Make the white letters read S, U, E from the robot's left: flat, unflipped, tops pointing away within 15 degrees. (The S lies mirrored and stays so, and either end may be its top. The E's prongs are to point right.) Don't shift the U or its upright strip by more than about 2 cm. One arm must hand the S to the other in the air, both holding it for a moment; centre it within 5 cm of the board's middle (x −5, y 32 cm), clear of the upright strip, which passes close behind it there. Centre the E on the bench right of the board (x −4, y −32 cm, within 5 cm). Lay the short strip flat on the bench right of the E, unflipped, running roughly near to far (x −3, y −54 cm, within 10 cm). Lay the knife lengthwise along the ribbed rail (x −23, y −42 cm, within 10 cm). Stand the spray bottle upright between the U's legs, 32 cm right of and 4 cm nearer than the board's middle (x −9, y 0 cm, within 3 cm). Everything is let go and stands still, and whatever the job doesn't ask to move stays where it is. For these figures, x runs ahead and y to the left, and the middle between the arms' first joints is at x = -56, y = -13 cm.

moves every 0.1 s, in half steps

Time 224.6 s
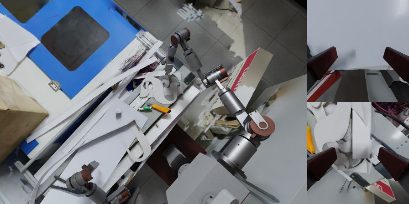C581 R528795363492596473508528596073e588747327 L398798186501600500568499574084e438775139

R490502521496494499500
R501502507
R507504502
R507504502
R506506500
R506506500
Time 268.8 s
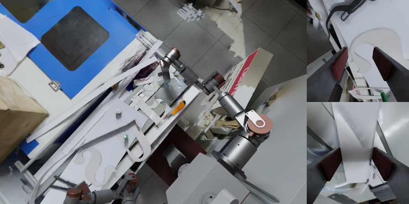C581 R527818357502600501482500598051e594762318 L399796155500600500445500583044e457776156

R528494506500508506490
R552482494499524504490
R567472480499538504490
R566478459500548503490
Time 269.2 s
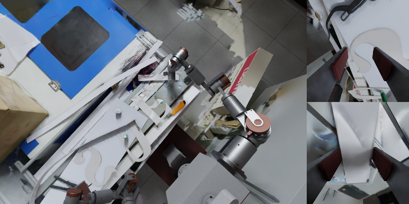C581 R537814354499600500504500600051e603767316 L399796155500600500445500583044e457776156

R558484439500554500490
R551492432499554499490
R545500431500556500490
R538502430500556500490
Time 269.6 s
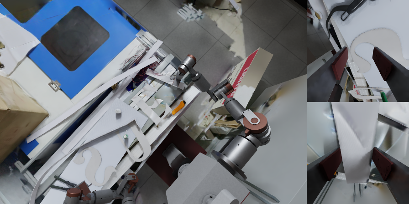C581 R548812340499600500546500589051e611776307 L399796155500600500445500583044e457776156

R535502430500554500490
R524514449500540500490
R515526466499526499490
R507526485500514500490
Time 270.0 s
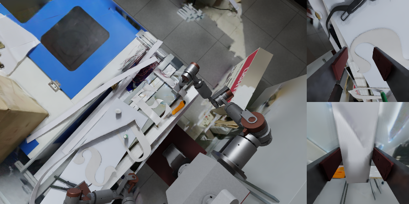C581 R553816330500600500568500573051e614782298 L399796155500600500445500583044e457776156

R503524494
R501512499
hold
hold
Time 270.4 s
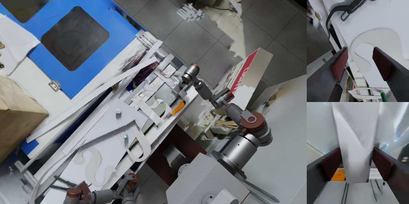C581 R553818330499600500569500573051e615783296 L399796155500600500445500583044e457776156

hold
R500500500500502500518
R500500500500500500518
R500500500500500500512
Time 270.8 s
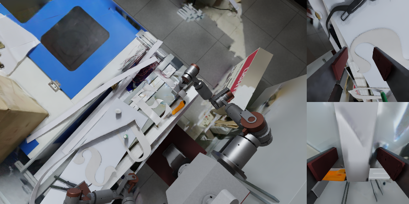C581 R553818330499600500569500572069e615783297 L399796155500600500445500583044e457776156

hold
hold
hold
R500480500
R500460500
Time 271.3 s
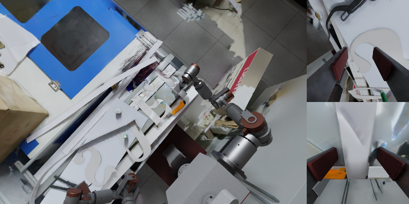C581 R553817330500600500569500572069e614783297 L399796155500600500445500583044e457776156

R503446503
R508436503
R518438505
R527444508
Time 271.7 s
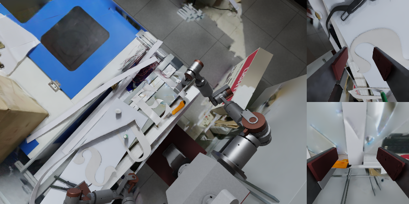C581 R556803330500600500569500572069e611779302 L399796155500600500445500583044e457776156

R528456509
R524468507
R513484504
R504496501e508494511
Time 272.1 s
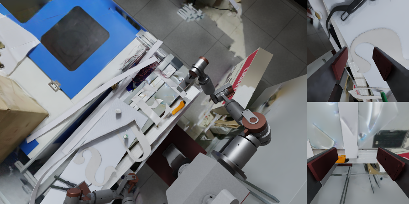C581 R560797331499600500570501572069e612777305 L399796155500600500445500583044e457776156

Re508496509
hold
hold
hold
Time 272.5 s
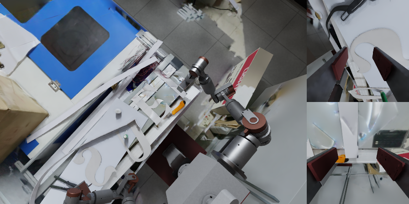C581 R560797331499600500569501572069e613777306 L399796155500600500445500583044e457776156

hold
hold
hold
hold
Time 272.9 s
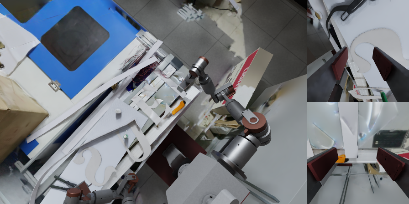C581 R560797331499600500569501572069e613777306 L399796155500600500445500583044e457776156

hold
hold
hold
hold
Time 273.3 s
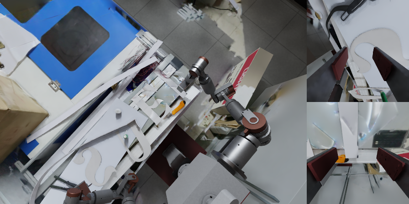C581 R560797331499600500569501572069e613777306 L399796155500600500445500583044e457776156

hold
hold
hold
hold
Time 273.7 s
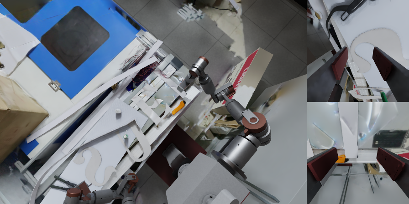C581 R560797331499600500569501572069e613777306 L399796155500600500445500583044e457776156

done
